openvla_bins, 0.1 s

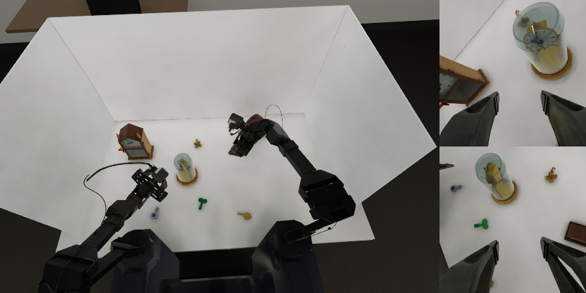R 55 6 959, -56 36 75, 39 -68 62, 50. L -258 128 1002, 16 -30 94, 72 69 10, 51. Camera 1092, -2 -53 -85

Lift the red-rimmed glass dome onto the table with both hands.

120 130 136 123 117 119 152 126 129 133 128 133 122 154
